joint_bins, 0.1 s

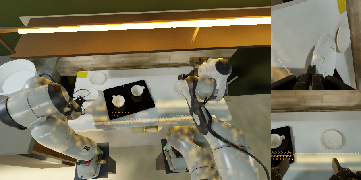R joints -6 -64 -7 -161 -1 125 -10, 350 -367 404, 48 1 -88, -1 -100 -2, 88. L joints -21 1 42 -161 -111 144 65, 405 385 83, 63 -32 -70, 63 -32 71, 4. Camera -172 -8 1152, 52 -3 -85, -6 -100 0

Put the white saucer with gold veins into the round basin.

128 128 128 128 128 128 128 255 135 122 128 134 142 128 113 1
